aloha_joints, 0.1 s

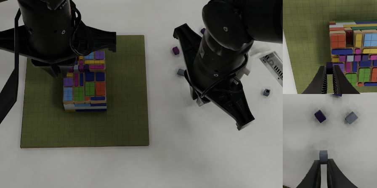R joints 36 107 -58 -3 43 101, 257 -116 47, 1 2 -100, -88 -47 -1, 6. L joints -36 112 -74 1 57 -36, 295 94 73, -3 0 -100, -1 -100 0, 6. Camera -22 14 680, 41 -6 -91, -4 -100 4
[-0.620, 1.956, -1.295, 0.016, 0.989, -0.626, 0.06, 0.631, 1.871, -1.009, -0.047, 0.747, 1.768, 0.06]

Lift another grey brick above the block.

[-0.623, 1.981, -1.314, 0.017, 0.976, -0.632, 0.02, 0.631, 1.871, -1.009, -0.047, 0.747, 1.768, 0.01]
